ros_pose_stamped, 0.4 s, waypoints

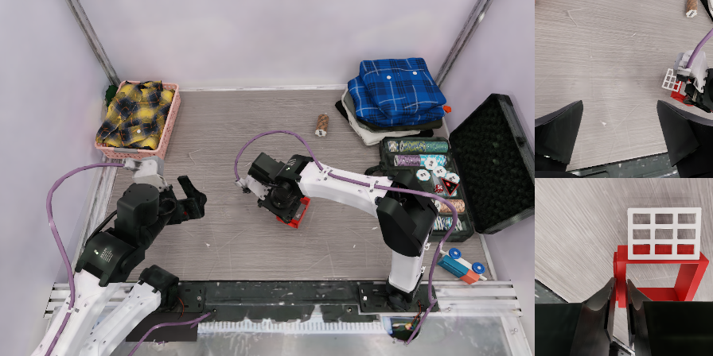R 207 -15 72, 10 18 -98, 88 -47 1, 9. L 190 231 226, 86 -19 -48, -4 -95 31, 89. Camera -179 21 955, 50 2 -87, 0 -100 -2
right_pose: {position: {x: 0.2065, y: -0.0147, z: 0.0719}, orientation: {x: -0.853, y: -0.512, z: -0.090, w: 0.050}}
right_gripper: {position: 0.0087}
left_pose: {position: {x: 0.1903, y: 0.2312, z: 0.2260}, orientation: {x: 0.857, y: 0.061, z: 0.490, w: 0.148}}
left_gripper: {position: 0.0890}

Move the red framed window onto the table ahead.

right_pose: {position: {x: 0.2377, y: 0.0282, z: 0.0719}, orientation: {x: -0.708, y: -0.696, z: -0.080, w: 0.087}}
right_gripper: {position: 0.0018}
left_pose: {position: {x: 0.1904, y: 0.2312, z: 0.2262}, orientation: {x: 0.857, y: 0.061, z: 0.490, w: 0.148}}
